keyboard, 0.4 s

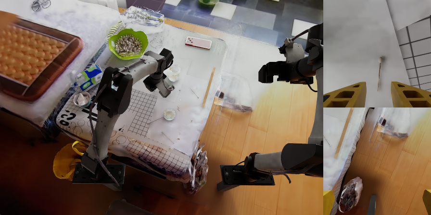R 407 529 428, 0 89 46, 100 1 -2, 94. L -42 800 592, -12 96 23, -66 10 -74, 24. Camera 849, 0 87 50, 100 0 0

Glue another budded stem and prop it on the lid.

L> a2 f9 w3 k1 e2 j2
